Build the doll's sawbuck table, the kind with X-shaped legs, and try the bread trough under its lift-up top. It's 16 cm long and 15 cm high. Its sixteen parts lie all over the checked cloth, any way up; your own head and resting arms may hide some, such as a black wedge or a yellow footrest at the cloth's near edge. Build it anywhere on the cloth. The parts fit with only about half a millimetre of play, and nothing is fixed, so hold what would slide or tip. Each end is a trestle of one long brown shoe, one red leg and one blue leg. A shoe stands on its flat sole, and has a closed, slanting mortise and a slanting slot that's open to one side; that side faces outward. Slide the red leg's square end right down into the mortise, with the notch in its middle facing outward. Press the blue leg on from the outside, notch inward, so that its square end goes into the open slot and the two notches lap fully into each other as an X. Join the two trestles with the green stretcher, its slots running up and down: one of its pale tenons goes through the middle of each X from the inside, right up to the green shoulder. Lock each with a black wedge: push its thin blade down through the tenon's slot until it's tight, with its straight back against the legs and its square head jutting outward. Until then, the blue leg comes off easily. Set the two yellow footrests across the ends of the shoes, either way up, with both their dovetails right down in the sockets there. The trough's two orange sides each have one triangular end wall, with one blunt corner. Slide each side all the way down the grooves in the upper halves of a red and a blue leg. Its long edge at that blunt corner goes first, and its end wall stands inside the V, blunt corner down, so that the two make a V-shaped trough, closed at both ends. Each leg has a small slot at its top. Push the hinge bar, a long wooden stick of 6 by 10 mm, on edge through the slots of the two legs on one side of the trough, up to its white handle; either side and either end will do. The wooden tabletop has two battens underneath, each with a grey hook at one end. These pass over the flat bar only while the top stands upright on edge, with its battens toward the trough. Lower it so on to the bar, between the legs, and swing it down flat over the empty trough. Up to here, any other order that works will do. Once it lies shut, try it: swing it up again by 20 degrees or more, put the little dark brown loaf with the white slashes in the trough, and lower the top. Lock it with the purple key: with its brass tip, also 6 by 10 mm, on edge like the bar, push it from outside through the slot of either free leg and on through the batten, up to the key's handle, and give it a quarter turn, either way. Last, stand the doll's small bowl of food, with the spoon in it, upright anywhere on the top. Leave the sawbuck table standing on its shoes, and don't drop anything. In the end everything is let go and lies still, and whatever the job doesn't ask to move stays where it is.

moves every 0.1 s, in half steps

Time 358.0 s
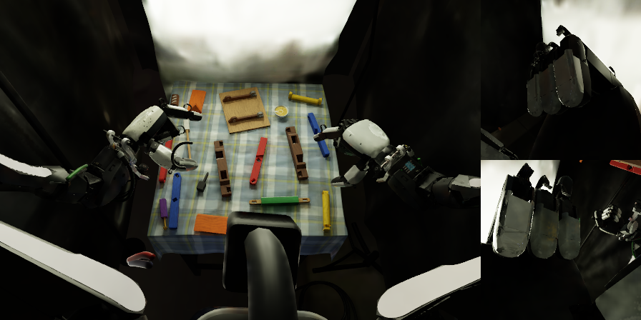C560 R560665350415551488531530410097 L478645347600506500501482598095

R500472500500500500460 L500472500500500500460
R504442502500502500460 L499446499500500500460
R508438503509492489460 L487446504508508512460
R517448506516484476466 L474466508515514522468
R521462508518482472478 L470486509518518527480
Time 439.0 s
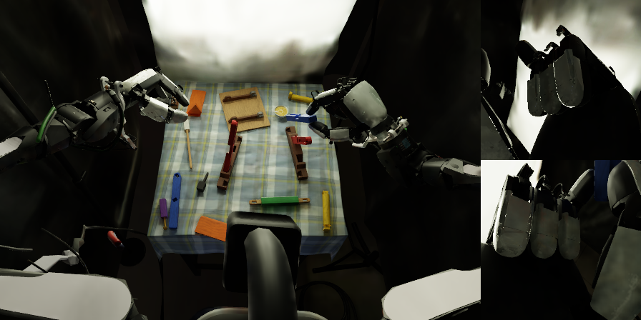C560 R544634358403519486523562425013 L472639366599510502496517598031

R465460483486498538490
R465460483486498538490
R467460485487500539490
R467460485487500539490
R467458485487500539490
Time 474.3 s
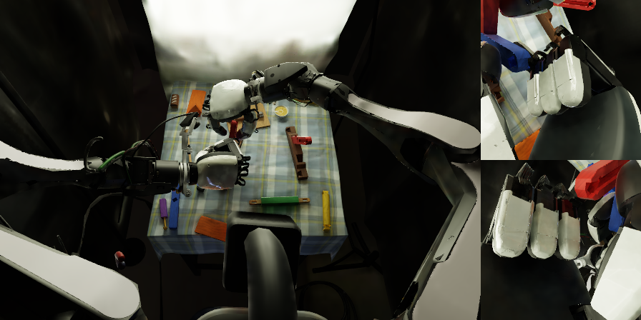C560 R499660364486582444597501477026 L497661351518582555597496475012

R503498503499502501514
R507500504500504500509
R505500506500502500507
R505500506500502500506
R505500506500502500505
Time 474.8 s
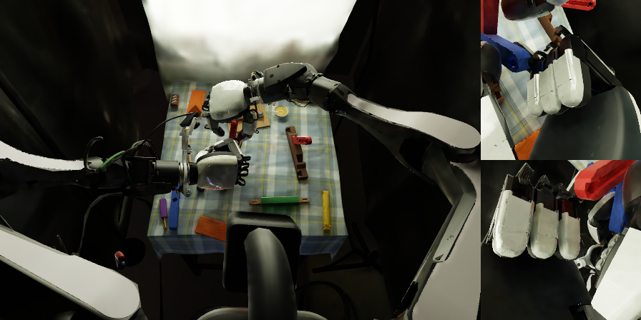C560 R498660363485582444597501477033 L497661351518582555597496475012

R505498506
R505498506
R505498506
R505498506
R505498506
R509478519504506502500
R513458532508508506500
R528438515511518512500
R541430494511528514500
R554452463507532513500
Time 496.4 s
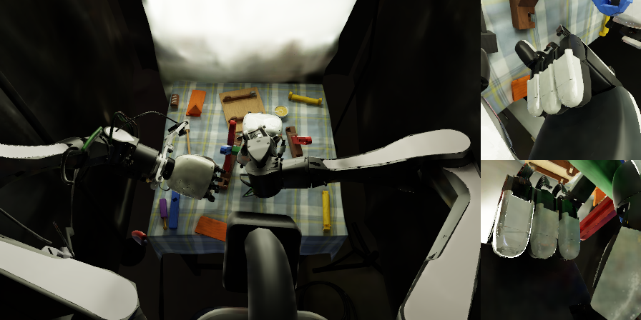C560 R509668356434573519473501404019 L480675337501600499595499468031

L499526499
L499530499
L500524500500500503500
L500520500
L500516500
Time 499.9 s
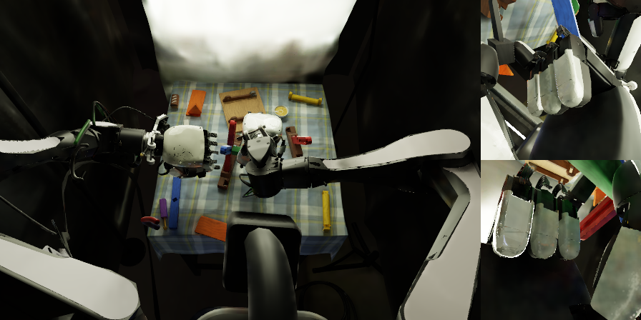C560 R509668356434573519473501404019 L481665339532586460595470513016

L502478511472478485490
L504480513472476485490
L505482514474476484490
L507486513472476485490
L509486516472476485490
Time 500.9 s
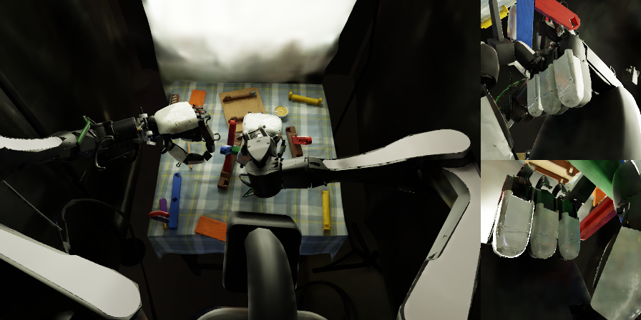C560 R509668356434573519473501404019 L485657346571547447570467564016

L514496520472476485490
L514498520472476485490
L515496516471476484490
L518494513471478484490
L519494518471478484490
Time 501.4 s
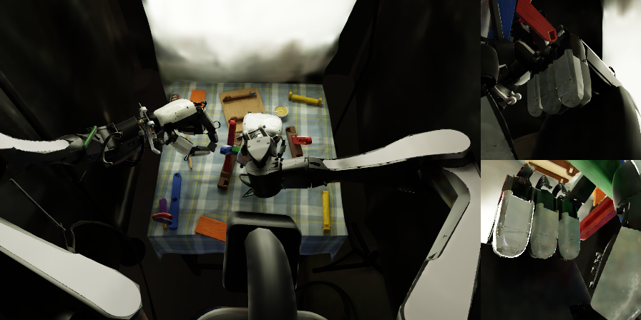C560 R509668356434573519473501404019 L487656351585526454552476582016

L521492519471478484490
L519492518472480485490
L517492515476482487490
L515492513482486490490
L511496506489492494490
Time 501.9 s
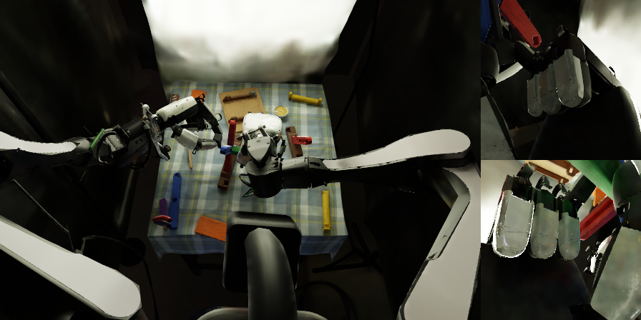C560 R509668356434573519473501404019 L491654356594506466535491593016

L508496506492494494490
L510494507489492494490
L511492509488490493490
L508494503492494494490
L507496502493496496490
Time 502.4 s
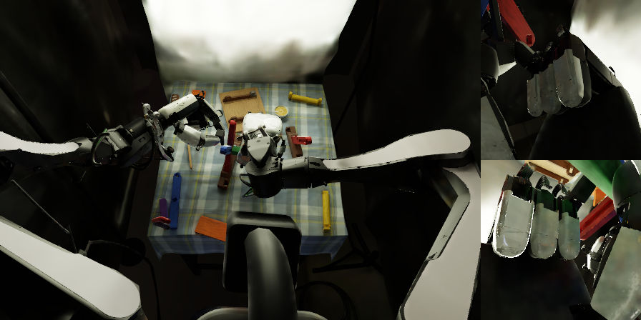C560 R509668356434573519473501404019 L492653358596500472528496596016

L508496503492496494490
L507496502494496497490
L506498500
hold
hold
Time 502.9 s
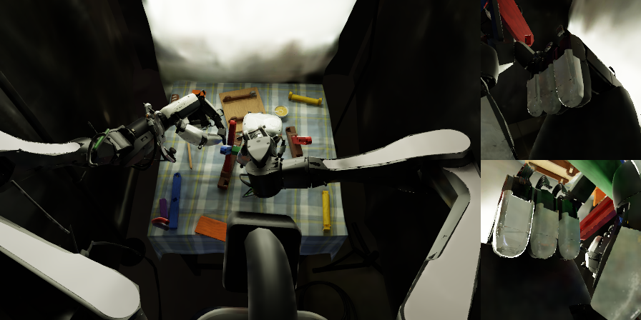C560 R509668356434573519473501404019 L493653358596497474526499596016

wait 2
L499506501
L497514503
L497518503501502499490
L499518501
L500516500
L500516500
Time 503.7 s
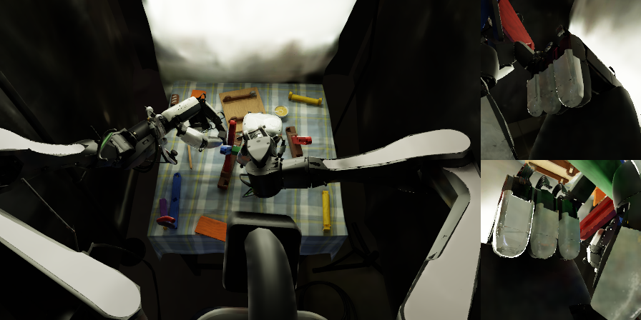C560 R509668356434573519473501404019 L493656358596496473527498596016

L500516500
L499516501
L501510501
L501504501
hold
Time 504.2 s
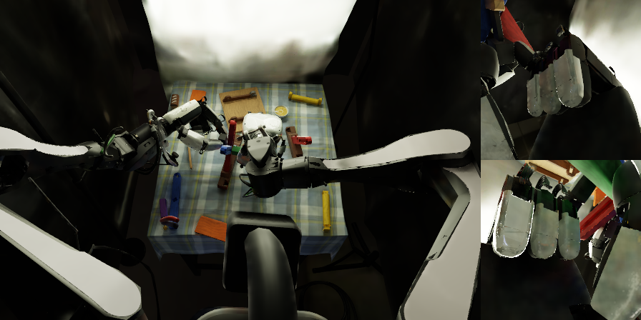C560 R509668356434573519473501404019 L493658358596496473527498596016

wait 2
L499506501
L499510501
L500512500
L500512500
L501512501
L501512501
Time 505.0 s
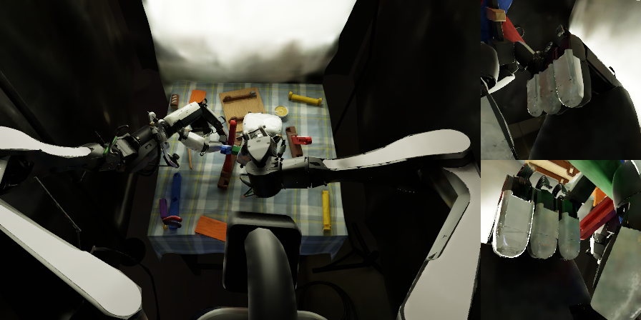C560 R509668356434573519473501404019 L493660358596496473527498596016

L500512500
L500512500
L500514500
L500516500
L500514500
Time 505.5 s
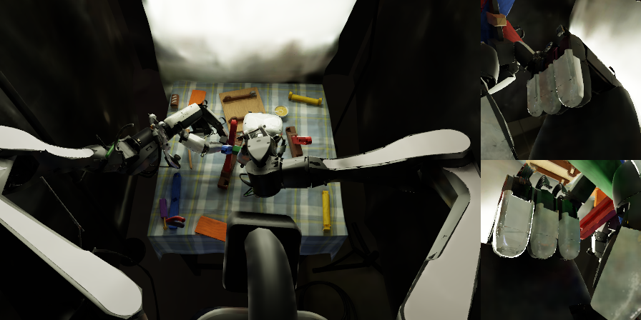C560 R509668356434573520473501404019 L494661358596495472527496596016

L500512500
L499512499
L499512499
L499512499
L499512499
L499512499
L500512500
L499512499
L499510499
L499510499
L499510499
L499510499
L499510499
L499510499
L499508499
L499508499
L499508499
L499508499
L499508499
L499512499
L499516499
L499516499
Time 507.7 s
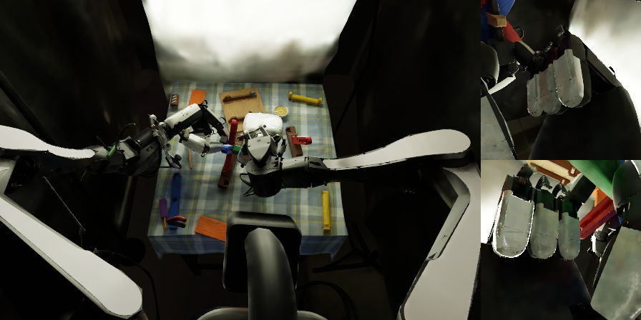C560 R509668356434573520472501404019 L494662359596494473527496596016

L499514499
L499514499
L499514499
L499514499
L499514499
L499514499
L499514499
L499514499
L499514499
L499514499
L497514497
L497514497
R500500500500500500522 L499508499
R500500500500500500522 L500504500500500500490
R500500500500500500516 L500504500
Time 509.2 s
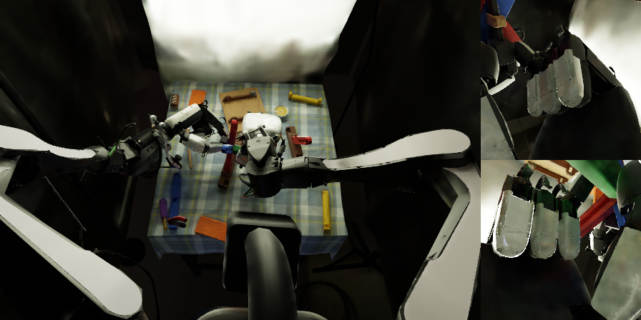C560 R508668356434572519473501404025 L494662359596493473527496596016

R506500503501502499510 L500506500
R507500504501502499507 L500506500
R508502503500502500506 L499506499
R527480497501502501505 L499506499
R546460490504502502505 L499506499
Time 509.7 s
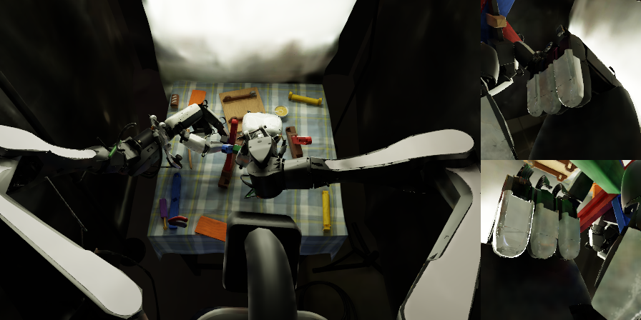C560 R509665355432571519475502403031 L494662359596493473527495596016

R556442489507504504500 L499506499
R561436495511506506500 L499506499
R564432498511508506500 L499506499
R548456502506508503500 L499504499
R537450507510508505500 L499504499
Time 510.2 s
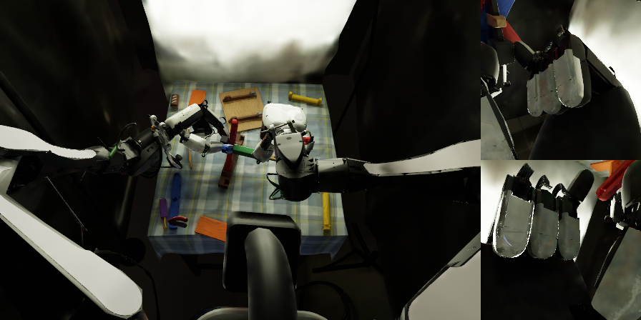C560 R518652352429566524473506404031 L494662359596493473527495596016

R531438509514506509500 L499504499
R530424505515506510500 L499504499
R528446509511506506500 L499504499
R540456520510512505500 L499504499
R554456529511516506500 L499504499
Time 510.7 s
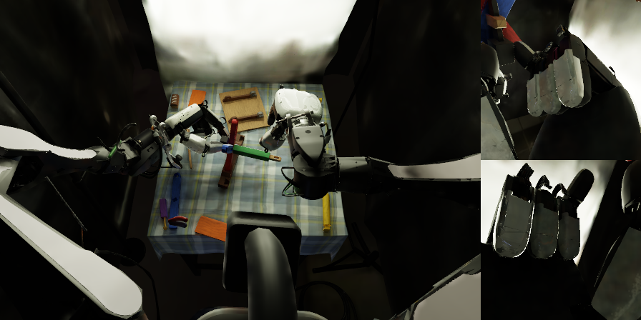C560 R522639354425558532470513406031 L494662359596493473527495596016

R565452532511520506500
R564466533523516504500
R561486530532510502500
R556510519535504497500
R553522513533500494500
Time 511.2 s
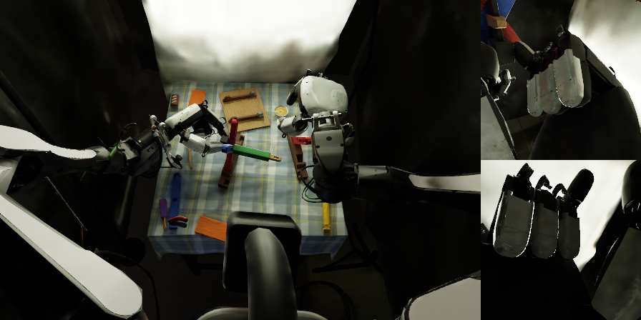C560 R531632360423541549464534413031 L494662359596493473527495596016

R548526510531492490500
R548524513532490487500
R549526514529488484500
R546526514527484482500
R545524516526482481500
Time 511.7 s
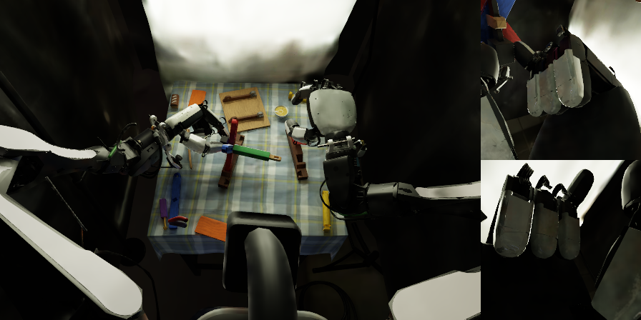C560 R535634362416532544481559422031 L494662359596493473527496596016

R543522517526480481500
R540518517525478480500
R539518515523478478500
R538516517523478478500
R533514518523476478500
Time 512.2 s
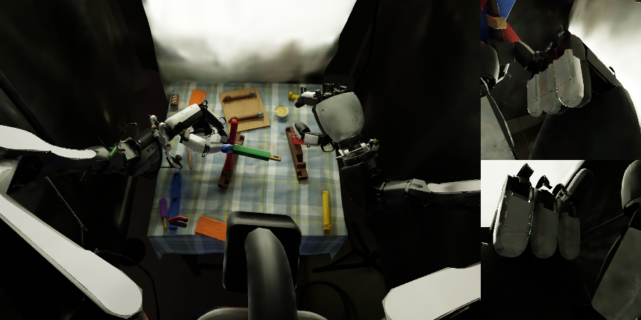C560 R538637363411534531505573432031 L494662359596493473527496596016

R529514516521474478500
R525514515519474479500
R524510516519474479500
R523508519521472478500
R522508518518472478500
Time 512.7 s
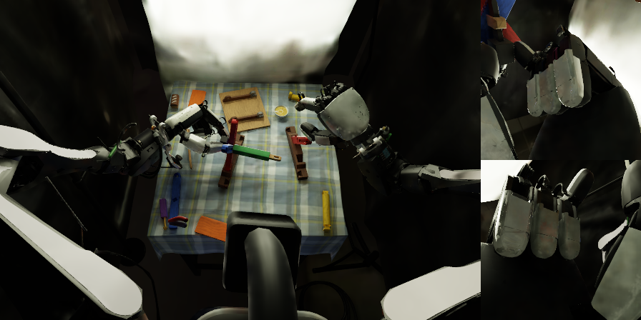C560 R541641363412547509537579451031 L494662359596493473527496596016

R521508519516474476500
R519506518516472476500
R516506518515472478500
R516506520513472476500
R514506517511472476500
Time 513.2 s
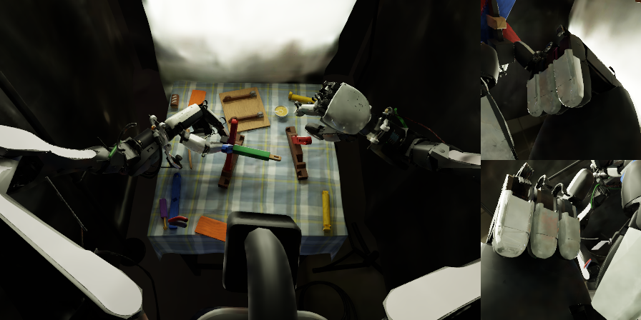C560 R543644364423563490563572472031 L494662359596493473527496596016

R512504519511474476500
R512504519509474475500
R509504519508474473500
R506504519505476473500
R505504517504478472500
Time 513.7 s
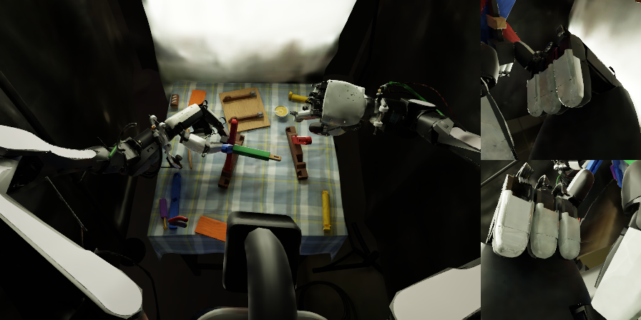C560 R544648364446579473584554491031 L494662359596493473527496596016

R504504516502478470500
R502504517500482470500
R499504517500484470500
R500506514500484467500
R498508513498486466500
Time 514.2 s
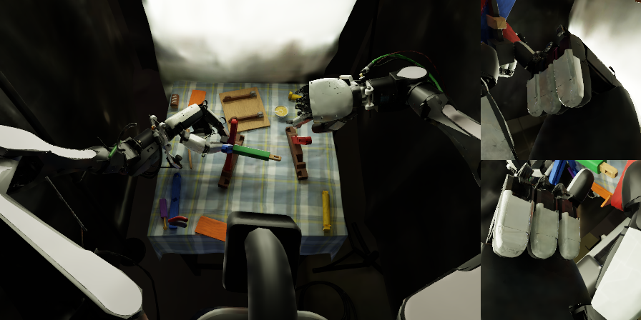C560 R545653365477590462596526504032 L494662359596493473527496596016

R495506513498488469500
R494504511498490474500
R494504508498492480500
R496506504499494484500
R499510499499496487500
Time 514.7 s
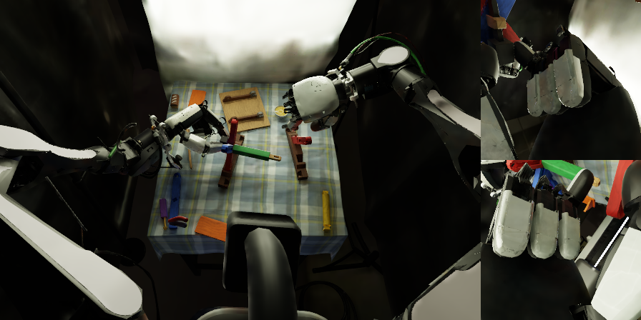C560 R545655366498591459599507510032 L494662359596493473527496596016

R503512497498496489500
R504508499499498493500
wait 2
R506500500
R506500500
R504500502
R504500502
R504500502
R504500499
R504500499
R506500500
R504500502
hold
R504512493
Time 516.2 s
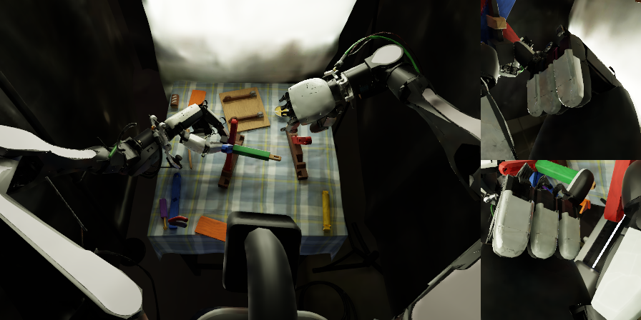C560 R544656366503591458599502511032 L494662359596493473527496596016

R507522488
R509528486
R510520490
R510516493
R507514493
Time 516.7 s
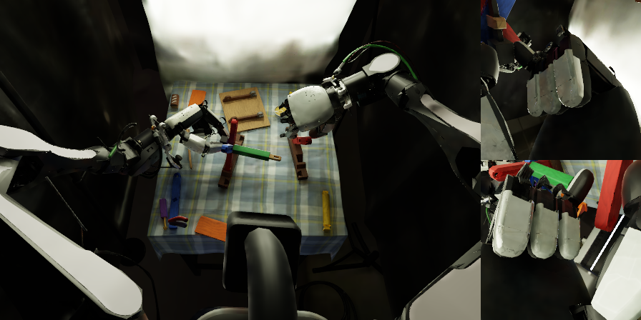C560 R545661364503591459599502511032 L494662359596493473527496596016

R506516492
R506516492
R506516492
R507516493
R509512495
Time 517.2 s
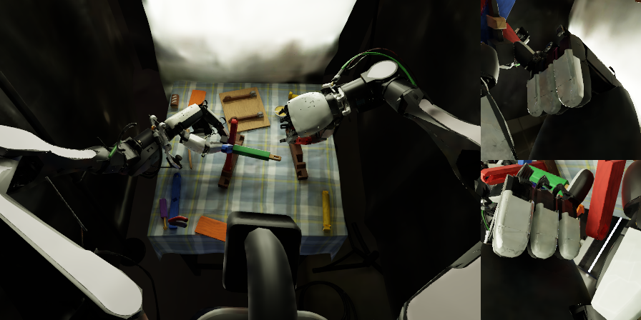C560 R545664363503591459599502512032 L494662359596493473527496596016

R507506496
R504502499
hold
hold
R504500499
R504500499
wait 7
